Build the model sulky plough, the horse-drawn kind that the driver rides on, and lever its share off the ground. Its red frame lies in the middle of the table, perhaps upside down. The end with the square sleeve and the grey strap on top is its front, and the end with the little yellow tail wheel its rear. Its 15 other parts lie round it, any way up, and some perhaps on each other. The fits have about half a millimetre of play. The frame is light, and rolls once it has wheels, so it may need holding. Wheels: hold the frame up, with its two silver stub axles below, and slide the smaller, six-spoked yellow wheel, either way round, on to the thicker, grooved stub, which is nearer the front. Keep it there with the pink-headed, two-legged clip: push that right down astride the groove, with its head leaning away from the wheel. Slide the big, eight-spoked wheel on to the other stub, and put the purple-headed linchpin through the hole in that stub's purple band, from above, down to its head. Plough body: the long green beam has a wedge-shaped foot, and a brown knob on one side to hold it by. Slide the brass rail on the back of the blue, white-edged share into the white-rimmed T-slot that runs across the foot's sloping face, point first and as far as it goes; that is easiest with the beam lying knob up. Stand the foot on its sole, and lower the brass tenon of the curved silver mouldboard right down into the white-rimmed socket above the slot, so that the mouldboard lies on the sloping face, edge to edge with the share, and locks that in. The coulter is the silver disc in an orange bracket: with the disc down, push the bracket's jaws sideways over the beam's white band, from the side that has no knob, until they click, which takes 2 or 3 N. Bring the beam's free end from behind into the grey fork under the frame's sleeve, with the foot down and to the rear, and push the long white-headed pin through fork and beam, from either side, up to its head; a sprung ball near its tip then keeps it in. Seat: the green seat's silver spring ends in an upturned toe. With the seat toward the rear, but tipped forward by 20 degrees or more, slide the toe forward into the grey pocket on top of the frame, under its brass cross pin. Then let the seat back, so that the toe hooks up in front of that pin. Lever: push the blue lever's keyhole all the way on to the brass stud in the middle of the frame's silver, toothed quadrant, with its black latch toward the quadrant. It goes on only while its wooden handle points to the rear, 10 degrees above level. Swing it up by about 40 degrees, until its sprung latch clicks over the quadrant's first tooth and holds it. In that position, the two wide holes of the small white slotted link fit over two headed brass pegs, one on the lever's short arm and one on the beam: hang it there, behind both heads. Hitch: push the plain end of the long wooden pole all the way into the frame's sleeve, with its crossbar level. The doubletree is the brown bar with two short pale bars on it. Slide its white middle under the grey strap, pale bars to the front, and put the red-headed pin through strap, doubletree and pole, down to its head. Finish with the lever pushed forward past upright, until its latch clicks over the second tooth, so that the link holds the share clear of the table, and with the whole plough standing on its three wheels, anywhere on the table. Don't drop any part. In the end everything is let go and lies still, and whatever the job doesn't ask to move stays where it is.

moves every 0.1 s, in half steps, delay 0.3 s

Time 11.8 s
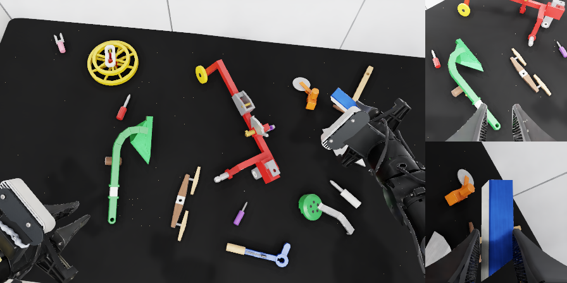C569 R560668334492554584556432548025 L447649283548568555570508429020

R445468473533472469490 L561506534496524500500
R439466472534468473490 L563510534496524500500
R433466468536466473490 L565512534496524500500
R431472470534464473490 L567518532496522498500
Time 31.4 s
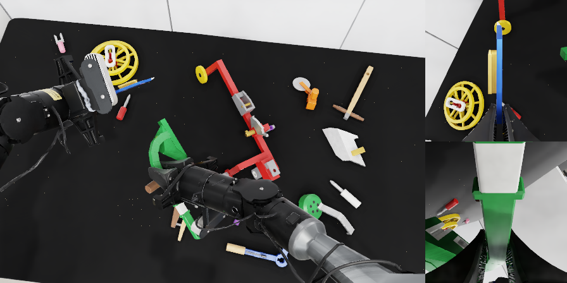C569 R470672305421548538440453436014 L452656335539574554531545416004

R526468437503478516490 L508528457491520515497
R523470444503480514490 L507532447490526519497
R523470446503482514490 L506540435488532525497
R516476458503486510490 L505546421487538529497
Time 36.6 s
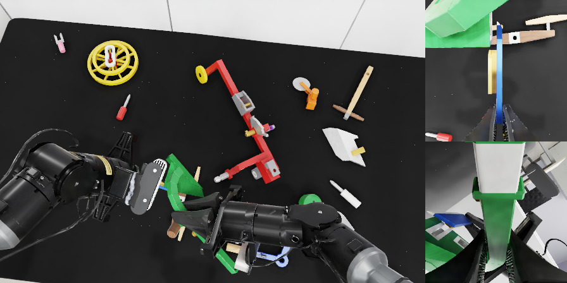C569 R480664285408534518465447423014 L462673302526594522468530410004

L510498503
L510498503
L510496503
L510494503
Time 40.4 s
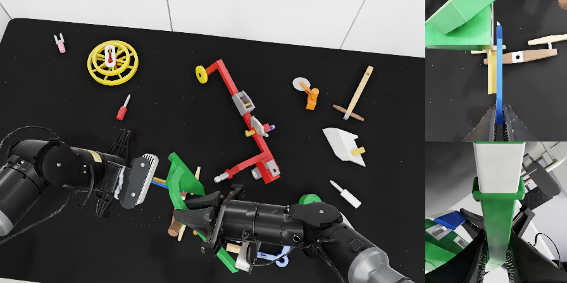C569 R480664286408534519465447423014 L465675303544588515468532411004

L474500498506490524497
L474498502508492525497
R502502504 L474498504509492527497
R502502504 L474498504509492527497
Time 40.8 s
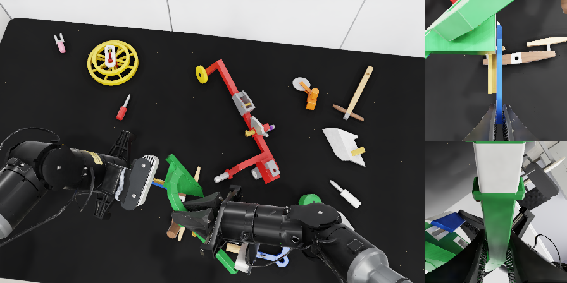C569 R480663285408534518465447422014 L465674302543589516469531410004

R502502504 L471500507506492522497
R502502504 L469502509503494516497
R502502504 L469504509503496512497
L469504509503498512497
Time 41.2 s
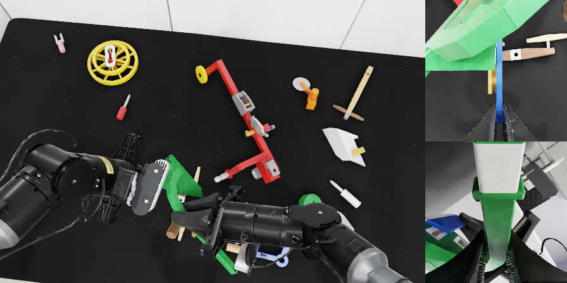C569 R480663285408534518466447422014 L466673301535592520468531410004

L469504511503498512497
L469504511505498512497
L473504511505498510497
L477504508503498510497
L479506508503500508497
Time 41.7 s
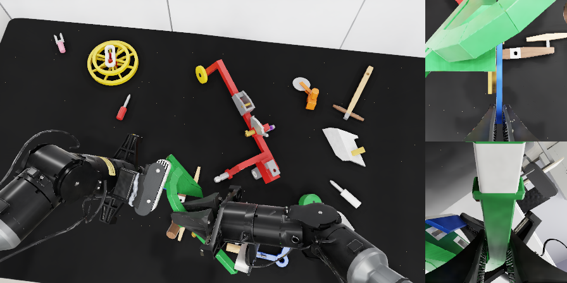C569 R480663285408534518466447422014 L466673301532592521470531410004

L481506508503500506497
L482506506
R502502500 L484506505
R502502500 L484506505
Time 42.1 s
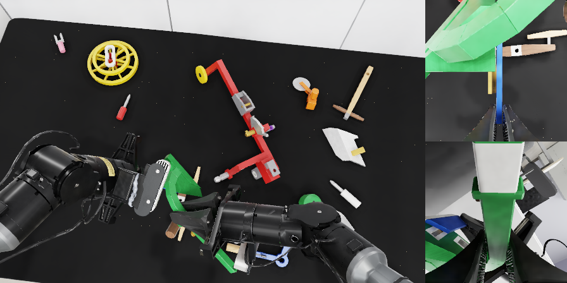C569 R480663285407533518466448422014 L466672301531592522469532410004

R504504502 L484506505
R504504502 L486506505
R504504502 L486506505
R504504500 L486506505
R504504502 L486506505
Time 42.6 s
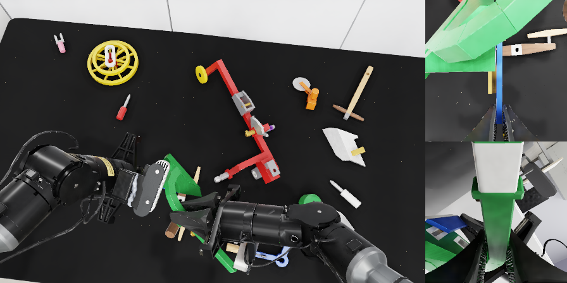C569 R479663285407533518466448421014 L465672302531592522469532411004

R504504502 L486506505
R504504500 L486506505
R504504500 L486506505
R504504502 L494506503498498502497
R504504500 L502506500496498498497
R504504500 L508506499496500496497
R504504500 L516506497495500494497
R504504502 L522506494493500491497
R504504502 L529504491491500489497
R502502502 L525504492493500491497
L529502491493502491497
L535500489493502489497
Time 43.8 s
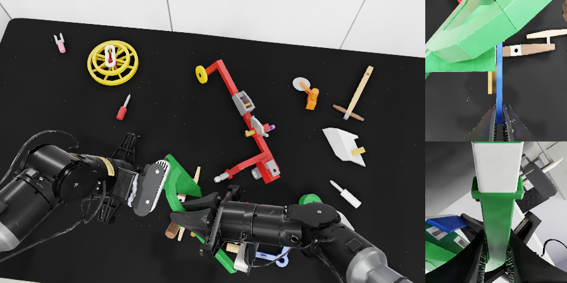C569 R479663285407533518466448422014 L466672301531592521468531410004

L537498488493502487497
L541496488493502485497
R498496502 L545494486492502483497
R498496500 L547494486492502483497
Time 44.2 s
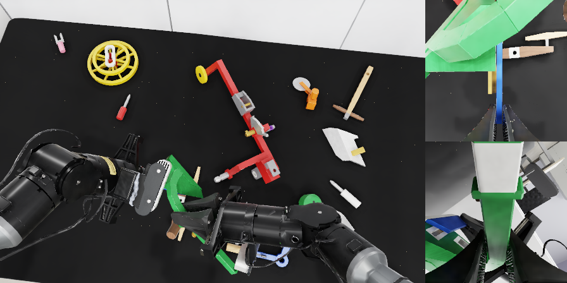C569 R480664285408534518466447423014 L466673301532593520469530410004

R498494500 L543492486495504484497
R498494500 L543492486495504486497
R498494500 L543490486497504486497
R498494498 L543490486497502486497
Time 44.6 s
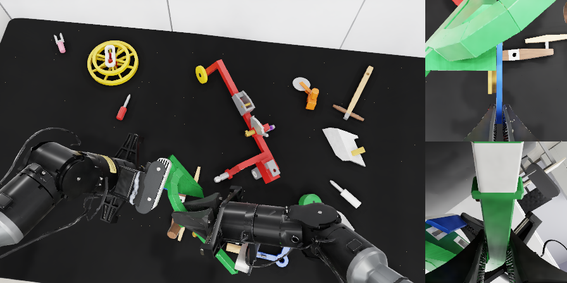C569 R480664285408535518465447423014 L466674301533593518470529409004

R498494498 L541490486495502486497
R498494498 L541490486495504486497
R498496498 L539492484497504486497
R496496498 L535492485497502488497
R494496497 L531492483497502490497
R494498497 L529494483495502490497
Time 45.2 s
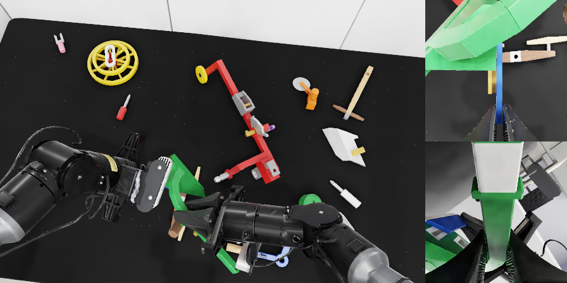C569 R481664285408535519464447423014 L467674302534592518470529409004

R494498497 L527494483495502490497
R492498497 L526494481495502490497
R492498497 L526494481495502490497
R494496497 L526494481495502490497
R494498497 L527494483495502490497
R492498497 L527494483495502490497
R492498497 L526494481495502490497
R491496495 L526494481495502490497
R492498497 L521496486495502490497
R492498497 L513498491495504490497
R491498495 L515498491495504490497
R492498497 L509500491495502490497
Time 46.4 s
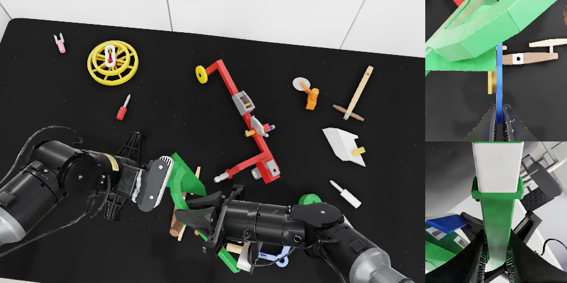C569 R481664286408535519464447423014 L468674302535592519470530409004

R494498497 L504500496495502492497
R494498497 L500502496495502492497
R496500496 L492504501
L482508506
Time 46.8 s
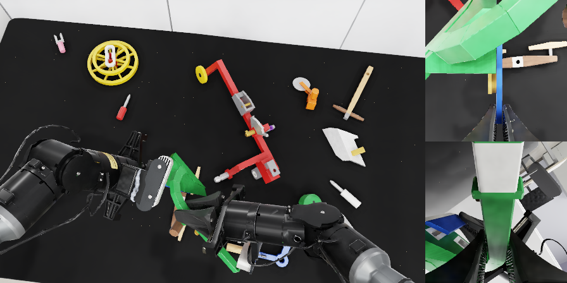C569 R481664286408535519464448423014 L469674302538591517469530410004

R502504498 L477512508
R502504498 L478512506
R502502498 L482510504
R502502496 L484510503
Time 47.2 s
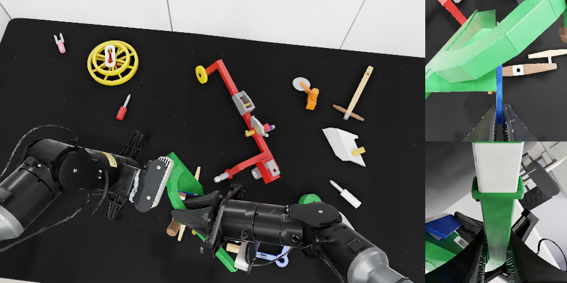C569 R480663286408534519465448422014 L470673302542589515467531411004

L486508503
L486508503
L486510503
L488508501
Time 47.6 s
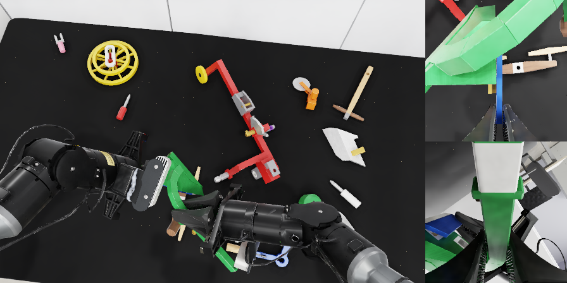C569 R480663286408534519465448422014 L469673302542589515467531411004

L492506501
L494504501
L496504500
hold
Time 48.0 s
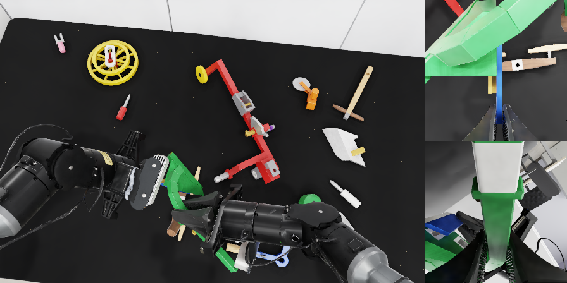C569 R480664286408534519465448422014 L468674302542590515468530410004

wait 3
L506500499
L512500497
L516498495
L520498494
R498496500 L524496496
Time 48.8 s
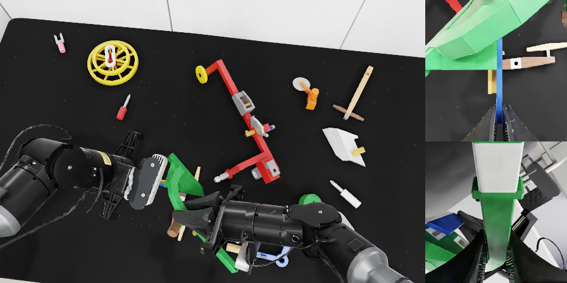C569 R480664286408534519465447423014 L468674302541590514469529409004

R498494502 L528494495
R498494502 L524492498
R496492502 L526492496
R496492502 L528492495
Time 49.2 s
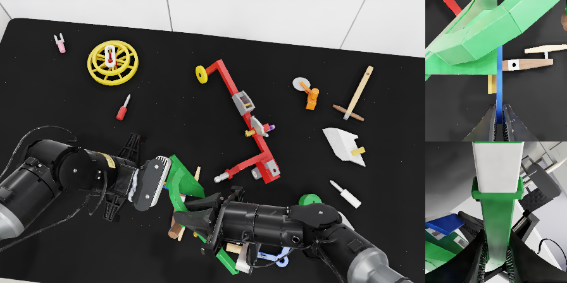C569 R481665285408535518464447423014 L469675301540591514469528409004

R496494502 L528492495
R496494502 L524492498
R496494502 L522492496502504496497
R496494500 L522492496502504496497
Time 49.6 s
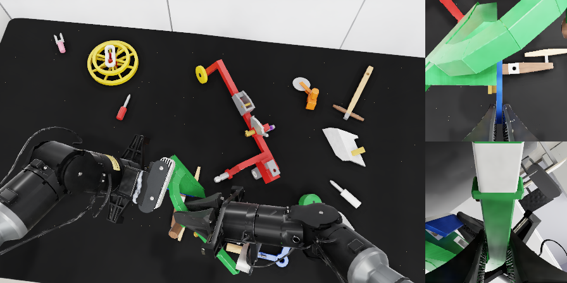C569 R481665285408535518464447423014 L470675301539591515469528409004

R496494500 L522492496502504496497
R498494500 L522492496502504496497
R498494500 L522494496502504496497
R496496500 L522494496502504496497
R496494500 L520494496502504496497
R496494500 L520494496502504496497
R496496500 L520494494502504496497
R496494500 L520494494502504496497
R496496500 L520494494502504496497
R496496500 L520494494502504496497
R496496500 L520494494502504496497
R496496498 L520494494502504496497
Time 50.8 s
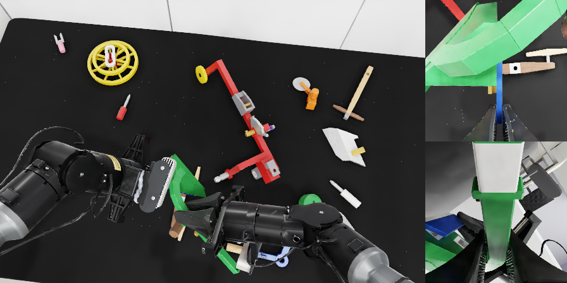C569 R481665286408535519464447423014 L470675301539591515469528409004

R496496498 L516496497499504492497
R496494500 L512496499499506490497
R496494498 L514498499499508490497
R498498498 L514498497499506490497
L508502499
L508502497
L510502497
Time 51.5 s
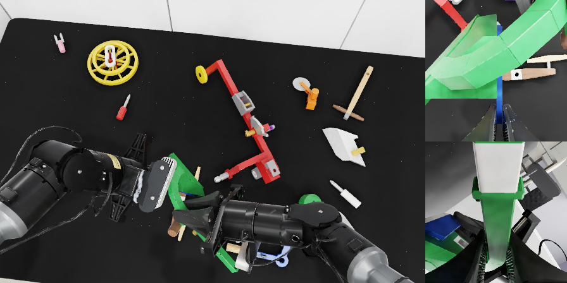C569 R480664286408535519464448423014 L472674301542589514469529410004

L512502495
L512502495
L510502495
L510502495
L510502495
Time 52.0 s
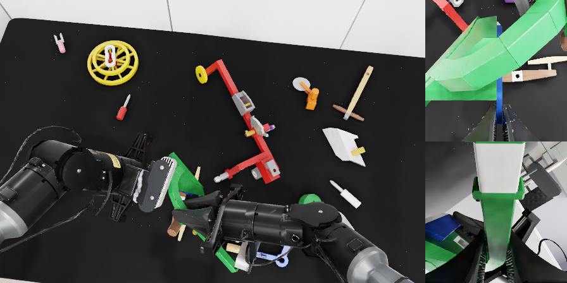C569 R480664286408534519464447423014 L472674301544589514468530410004

L510502495
L510502495
L508500495
L506500497
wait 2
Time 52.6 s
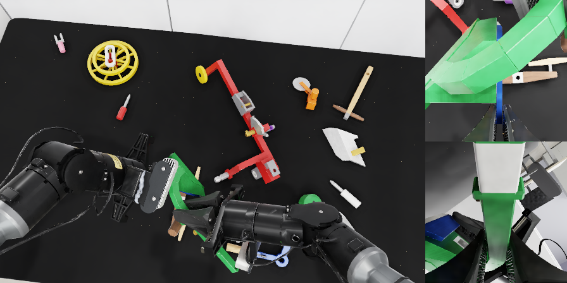C569 R481664286408535519464447423014 L473674301544589514468530410004

hold
L504498498
L506498497
L510498495
L512498495
L510496495
L506496497
L504496498
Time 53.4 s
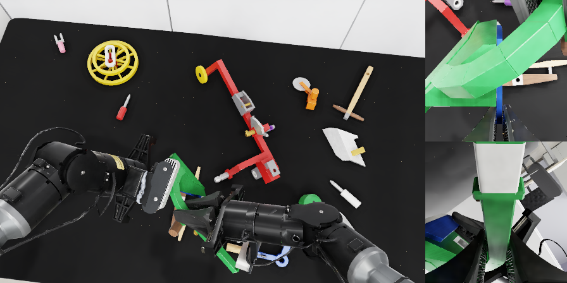C569 R481664286408535519464447423014 L473675301544589514468530410004

L502496498
hold
hold
L500498500500500500514
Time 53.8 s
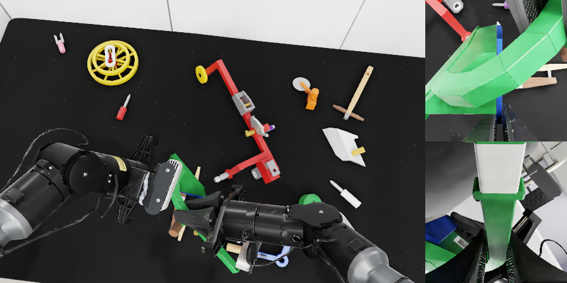C569 R481664286408535519464447423014 L474675300544589514468530410004

L502498500500500500511
L500496500500500500506
R502502504 L498496504
R502502504 L498496504
R502502504 L498496504
R500502504 L498496504
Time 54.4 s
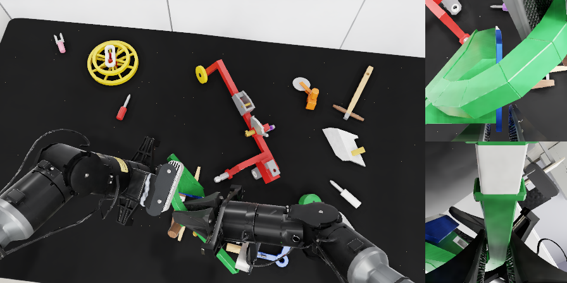C569 R480664285408534518465447422014 L475675299544589513468529410014

L498496504
L494488503
L490482499
R502504502 L482466496
R502506502 L475452492
R504508502 L469442491
R507510505 L465440491
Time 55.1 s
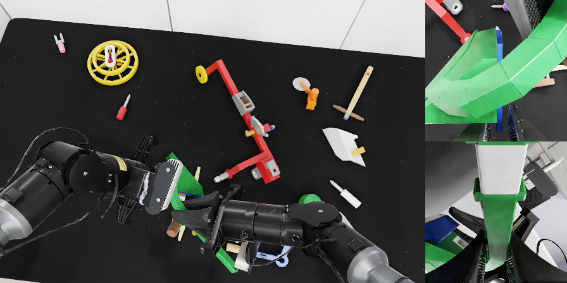C569 R480663285408534518466447422014 L474674300544589513468529410014

R507512505 L471462495
R507510505 L478484496
R507510505 L480498500
R507510505 L482502502
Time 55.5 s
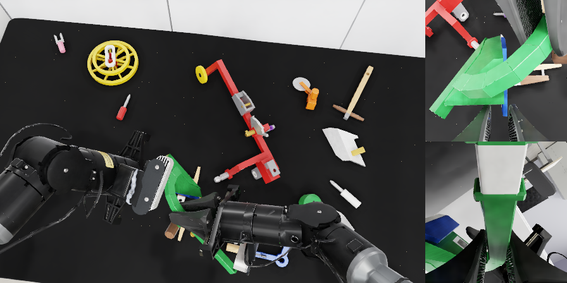C569 R479662285407533517467448422014 L472665298546588513467530411014

R507510505 L482502502
R504508504 L486502501
R504504504 L490502501
R502504502 L492504499
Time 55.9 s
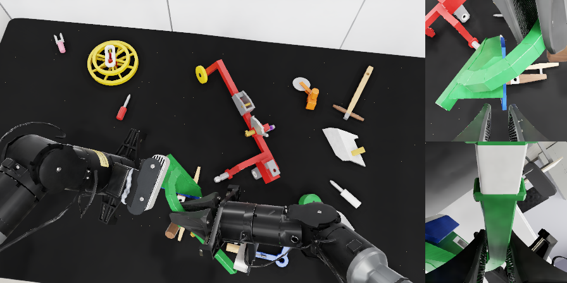C569 R479663285407533517466448422014 L471663298546588513468530410014

L494504499
L496504498
L498504498
L500504498
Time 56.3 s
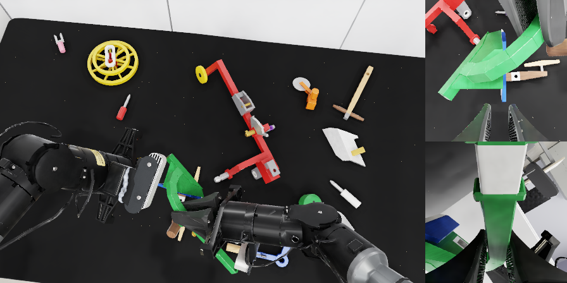C569 R480663285408534518465447422014 L470663298546588514469530410014

L500504498
hold
hold
hold
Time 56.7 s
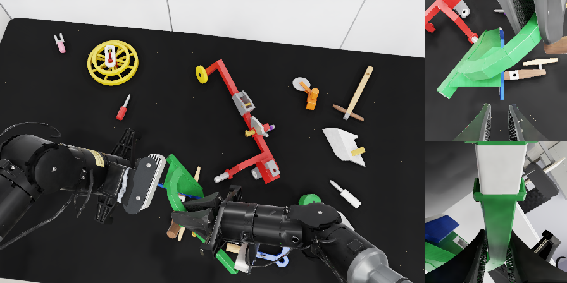C569 R480663285408534518465447422014 L470663298545588513468530410014

hold
L484504522506486503519
L468506543513472505519
L458504562520460504509
L452500571526456502500
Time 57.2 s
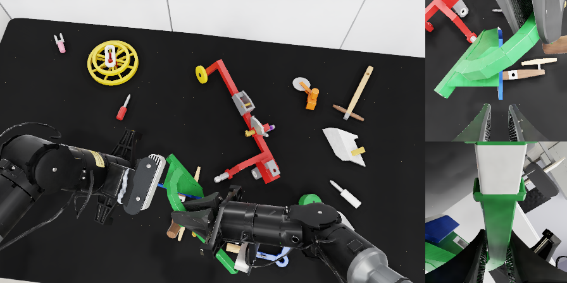C569 R480664285408534518465447422014 L470663298545588513468529410014

L453494573528456499500
L450490571530458497500
L450484571532460495500
L450478569533462493500
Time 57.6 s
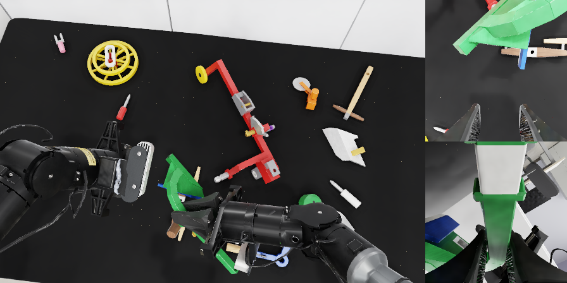C569 R480664285408534518465447422014 L462665306537588529486536408032

L452472567535462491500
L454466563537464488500
L457460558539468484500
L459454556541470482500
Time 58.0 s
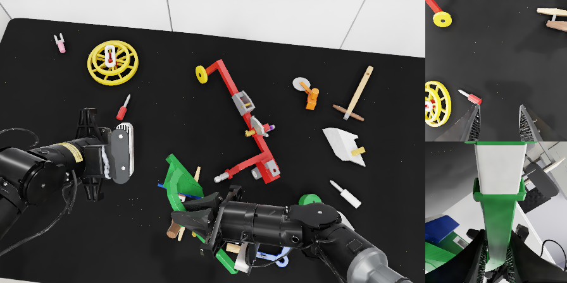C569 R480664285408534518465447422014 L454664316529582549507550413032

L466448549542474480500
L472444545544478476500
L481440536544486472500
L488436527543490470500
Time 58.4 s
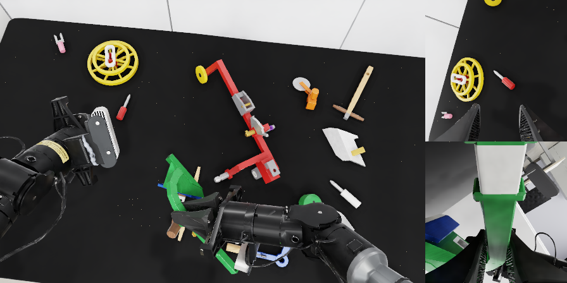C569 R480664285408534518465447422014 L447661323523571566524562425032

L501436516541498466500
L511436505539504464500
L523442490535512463500
L532446479530518459500
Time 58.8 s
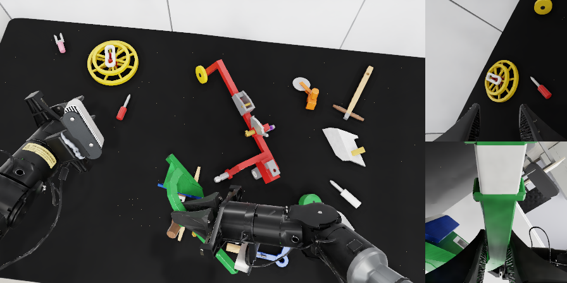C569 R480664285408534518465447422014 L441653329523550584542572445032

L543456466522528458500
L552464455516534458500
L559476442506536461500
L560484434501538464500
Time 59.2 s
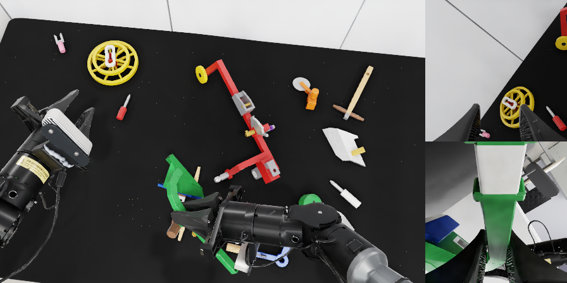C569 R480664285408534518465447422014 L443646328534530589554571456032

R500498500 L560494428495540466500
R500498502 L557502424491540467500
R498478518487504509490 L555508419485540471500
R495458537476506518490 L552510417481540474500
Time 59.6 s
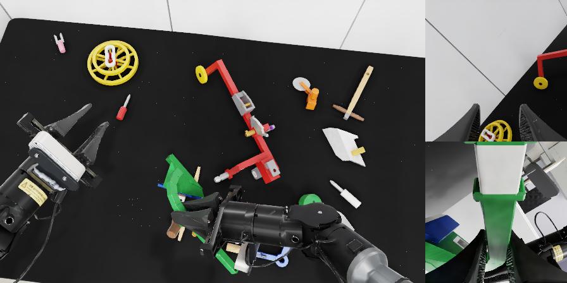C569 R480664285408534518465447422014 L451644319553518583560561448032

R495458533479504516490 L537504440486528481500
R497450532478502518490 L533508441484528483500
R497444534472502521490 L532514433480530482500
R498454526478500518490 L527510445485524485500
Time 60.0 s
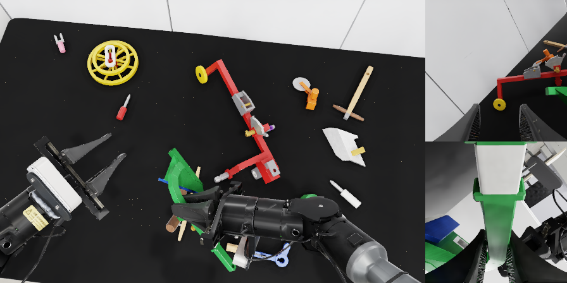C569 R480661289407532519465439429014 L459646307571515569556547432032

R491454529476500518490 L524506452487520489500
R487456529477498516490 L518504460489516491500
R485458532475498516490 L517504464489516491500
R484462526479498514490 L512500475493512493500
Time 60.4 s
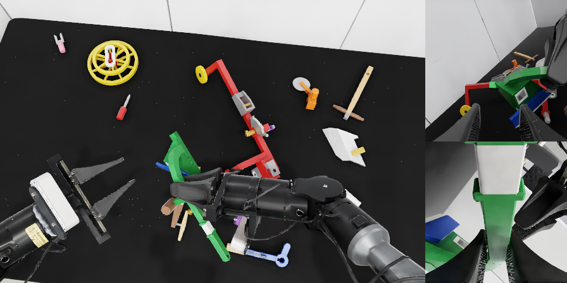C569 R480655294405526518468428439014 L462649299579516559551536422032

R482470520483496512490 L509496485497508494500
R483474516487496509490 L505494491
R485478513491496507490 L505494493
R487478509493498507490 L503494494
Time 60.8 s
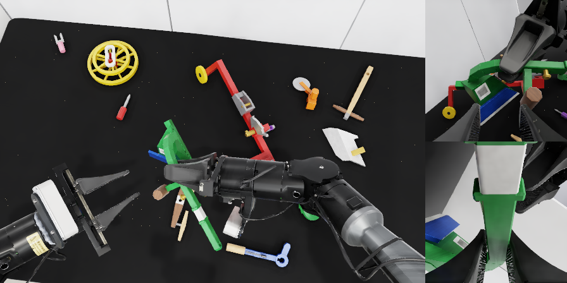C569 R477650299403521516474418449014 L464650294583516553547530417032

R487478509493498507490 L505494493
R489478509493498507490 L504496496
R487478509493498507490 L502498498
R490480505497496506490 L502498498
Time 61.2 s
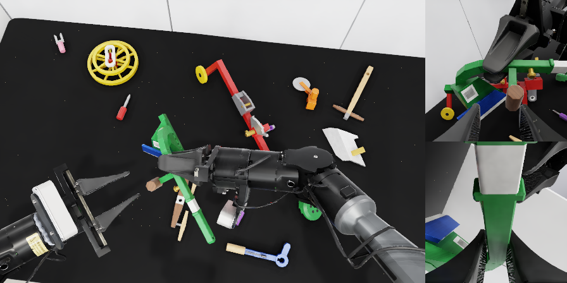C569 R475648303403518515477413456014 L465650294584516552546529416032

R494482501498496504490
R496484496
R496486496
R498486496
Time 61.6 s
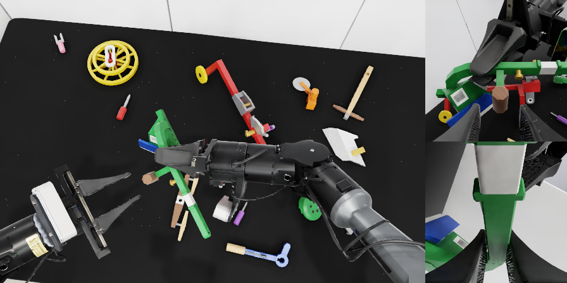C569 R474647305403517515478411459014 L465649293585515551545529416032

R498488496
R498490496
R498492498
R498496498
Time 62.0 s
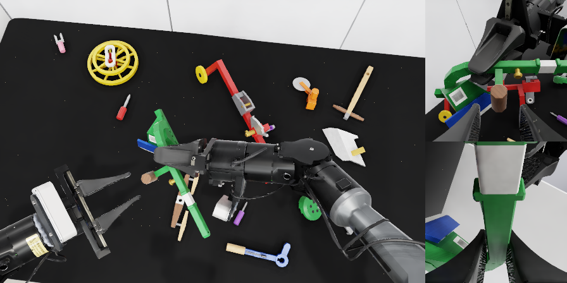C569 R474647305402517514479411460014 L465649293585515551545529416032

hold
hold
hold
L513502511
